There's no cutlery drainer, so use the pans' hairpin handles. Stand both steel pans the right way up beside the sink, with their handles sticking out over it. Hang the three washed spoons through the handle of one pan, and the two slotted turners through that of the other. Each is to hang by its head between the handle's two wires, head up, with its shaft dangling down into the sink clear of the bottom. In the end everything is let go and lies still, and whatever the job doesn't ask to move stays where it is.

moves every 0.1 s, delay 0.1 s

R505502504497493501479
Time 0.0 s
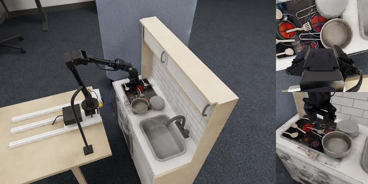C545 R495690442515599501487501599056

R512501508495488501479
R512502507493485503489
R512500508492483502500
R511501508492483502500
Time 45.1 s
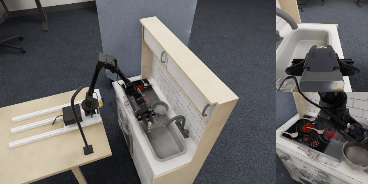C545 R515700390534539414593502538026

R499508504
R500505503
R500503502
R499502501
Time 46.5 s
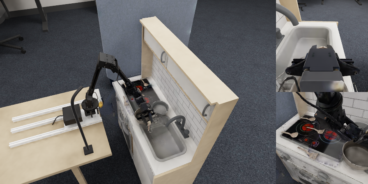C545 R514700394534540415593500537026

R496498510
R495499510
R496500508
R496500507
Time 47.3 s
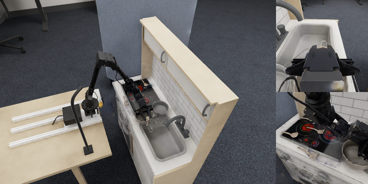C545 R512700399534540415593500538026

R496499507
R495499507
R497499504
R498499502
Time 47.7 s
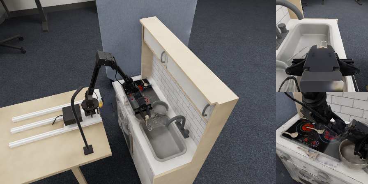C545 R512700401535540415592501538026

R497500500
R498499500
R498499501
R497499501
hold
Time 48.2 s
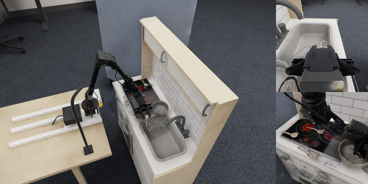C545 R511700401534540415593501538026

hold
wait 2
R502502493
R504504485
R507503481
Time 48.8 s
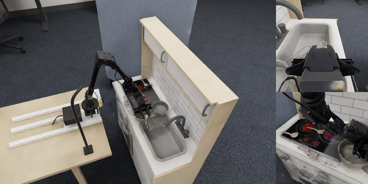C545 R512699401536539415592501539026

R507502481
R507502484501500499490
R506503488
R504503489
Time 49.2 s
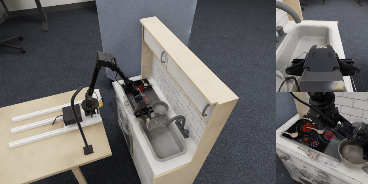C545 R513700395535539415592501539026

R504504490
R504504491
R504505492
R504506493
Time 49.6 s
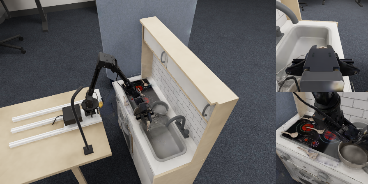C545 R514701392535540415592503539026

R504505494
R504503496
R504501498
R504500498
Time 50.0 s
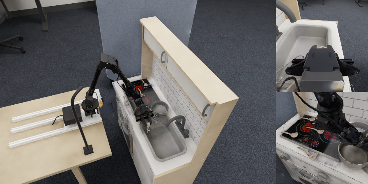C545 R514703391535540415592504539026

R504501498
R504501498
R502501498
hold
hold
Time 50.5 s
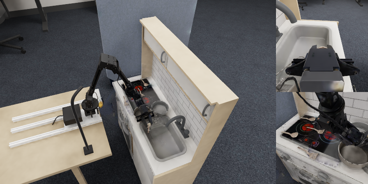C545 R514703391535540415592503539026

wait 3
R500500500500500500515
R500500500500500500515
R500500500500500500512
hold
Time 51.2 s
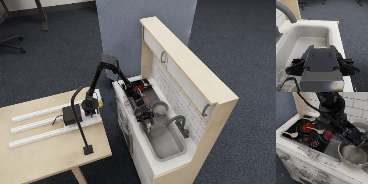C545 R514703391535540415592502539039

hold
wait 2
R498494509504500502500
R496489517508500504500
R498487522512500504500
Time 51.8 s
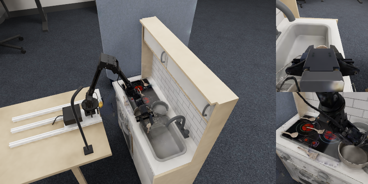C545 R513702391531546417593503536039

R499490526516499505500
R500492528518499506500
R500493528518499506500
R500494528517499505500
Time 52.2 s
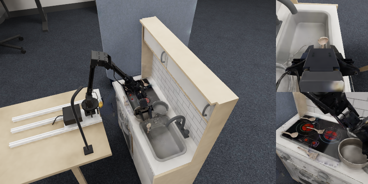C545 R512701400525565428594504535039

R499496529517499505500
R499497530518498506500
R499498530518498506500
R499498529518499506500
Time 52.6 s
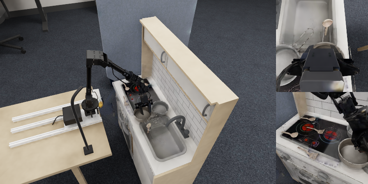C545 R511701412516585450594503535039

R498499530518499507500
R498499529518498506500
R498499528518498506500
R497499528517499507500
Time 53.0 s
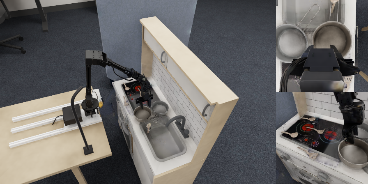C545 R510702424508597476593501536039

R497500527517499507500
R496502527518498508500
R496502526518499508500
R496503526518499508500
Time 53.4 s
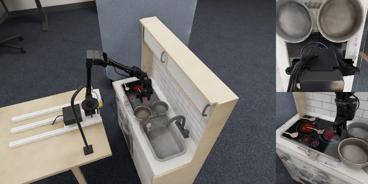C545 R509703436499600502593500536039

R496503525518498508500
R497504523518498508500
R497504522518499508500
R497503513510499505500
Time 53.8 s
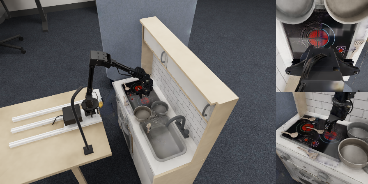C545 R508704446488595528593501537039

R497503511510499504500
R498502515514499505500
R498503512511499505500
R498504509508499504500
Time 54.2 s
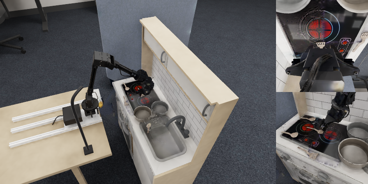C545 R507706451482589541593501537039

R498504508507499503500
R498505507506499502500
R498504506506498502500
R498503506507498502500
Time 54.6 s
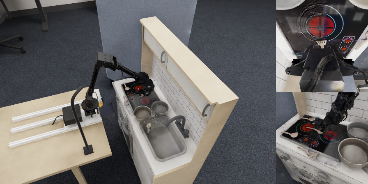C545 R507708453479585548593501538039

R498504507507499503500
R499503505504500502500
R499501502
R499499502
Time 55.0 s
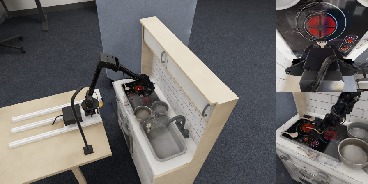C545 R506709455477582552593502538039

R500498502
R500498502
R500499502
hold
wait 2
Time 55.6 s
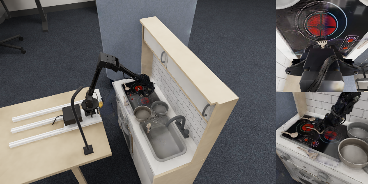C545 R507709455477582553592501538039

R498504501
R497508501
R496510501500499501500
R496510501
R498507501
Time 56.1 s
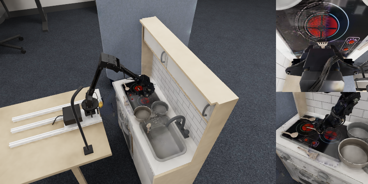C545 R507711455477581553592501539039

R498507501
R498508500
R497509500
R497507500
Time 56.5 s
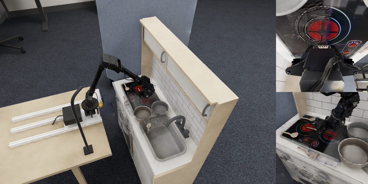C545 R507713456478581554592500539039

R496504500
R497503500
R497503500
R498502499
R497502499
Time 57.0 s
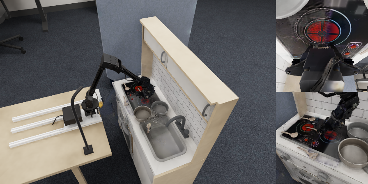C545 R507714455477581554592500539039

R498501500
R498502500
R498501500
R499501499
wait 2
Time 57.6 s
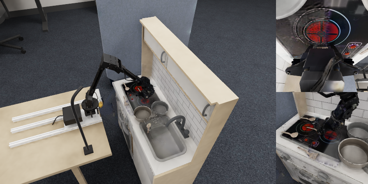C545 R507714455478581554592500538039

R499501500500499500460
R499501500500499500460
R501500500500500500476
R501500500500500500477
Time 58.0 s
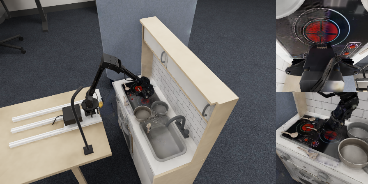C545 R506714455477581554592500538024

R500501500500500500477
R501500500500500500477
R503486494499500499490
R506473488498500499490
R508471481491499495490
R511472477486501490490
R511473477485502488490
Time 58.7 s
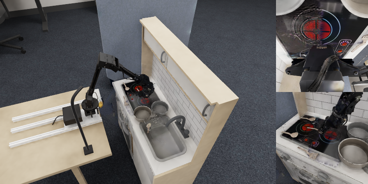C545 R506707449477588542591503542024

R509475477484503489490
R508477476484505490490
R506479477485507491490
R505481477485508491490
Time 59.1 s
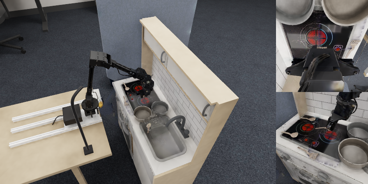C545 R509700440490597521593501538024

R504481478484508491490
R504482479484509493490
R502484480485509494490
R502485481485510495490
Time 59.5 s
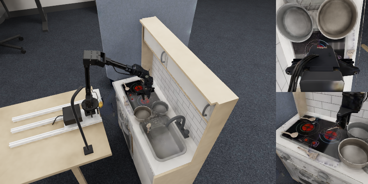C545 R511694429502600497597499525024

R503485482485510495490
R503485484485510496490
R504485485485510496490
R506486486485510496490
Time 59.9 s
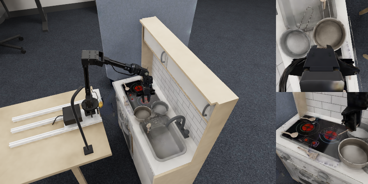C545 R511691420503596473599501512024

R507486486485511496490
R508487487484511497490
R508489488484511498490
R509490489485511499490
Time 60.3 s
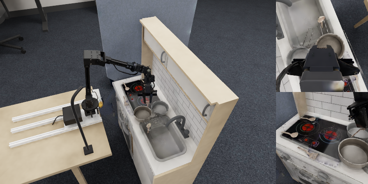C545 R513686414500587451600499497024

R509490490485511499490
R510491490485512499490
R510491491485511499490
R510492492484511499490
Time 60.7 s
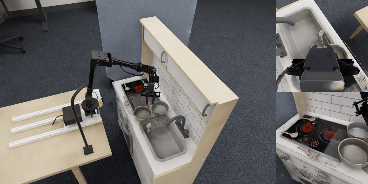C545 R516683409490574434598498482024

R509493493484512500490
R512496492489509500490
R514499493494505499490
R511498492495504498490
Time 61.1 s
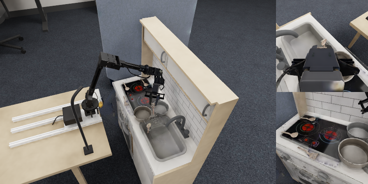C545 R520683406481562424596497473024

R508498493495504498490
R507497493496504498490
R505496494498504498490
R503498496499503498490
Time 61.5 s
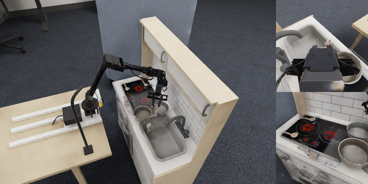C545 R523684405479559422596496472024

R501501497499502498490
R501502497499502497490
R500501497499502497490
R500498498499502498490
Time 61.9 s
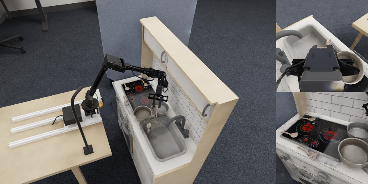C545 R523685405479559422595495471024

R501496498499502498490
R501496498499502498490
R500496498
R500496498
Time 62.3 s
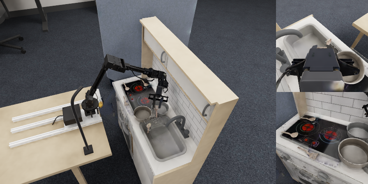C545 R523686405479559422595495471024

R500497498
R500498498
hold
hold
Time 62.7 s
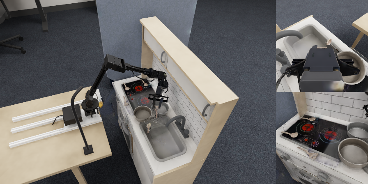C545 R523686404479559422595494470024

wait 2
R500501503501499500490
R500503505501498500490
R499503505
R499503503
R499502502
R499502502
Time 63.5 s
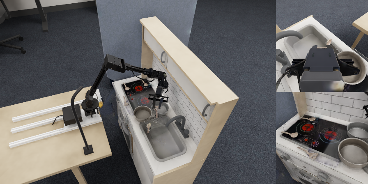C545 R523686404479559422595493469024

R499501502
R499501502
R499501502
hold
hold
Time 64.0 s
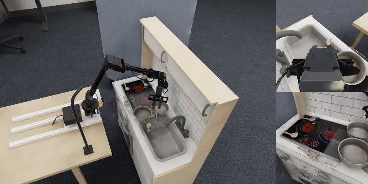C545 R523686404479559422595494470024

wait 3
R500503501
R500505501
R499508501
R499510500
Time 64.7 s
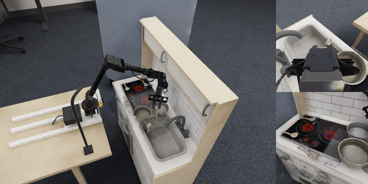C545 R523687404480559422595492469024

R500510501
R500510501
R500513497
R500515492
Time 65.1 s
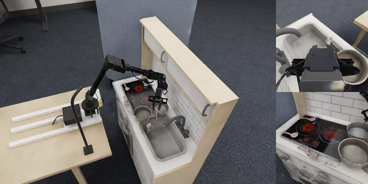C545 R523690404481559422595492470024

R499517491
R498518493
R498513494
R500510494
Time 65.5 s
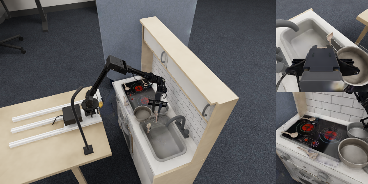C545 R523696403481560422595493471024

R501510495
R500511495
R500508496
R501507496
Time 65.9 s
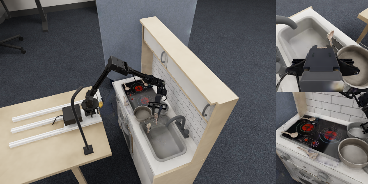C545 R523699402481560422595493471024

R503507496
R504508496
R504506497
R503504497
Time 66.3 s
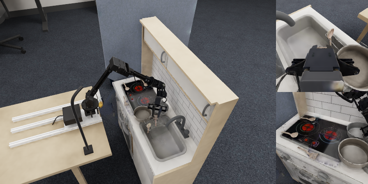C545 R523702401479559422595495471024

R503501498
R503500498
R503500498
R503500498
R503500498
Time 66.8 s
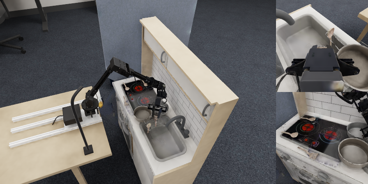C545 R523702401479559422595495471024

hold
hold
hold
hold
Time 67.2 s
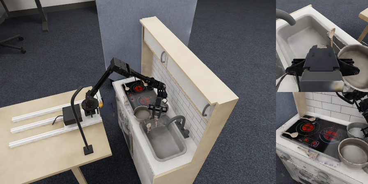C545 R523702401479559422595494471024

hold
R500500500500500499517
R500500500500500499517
R500500500500500500513
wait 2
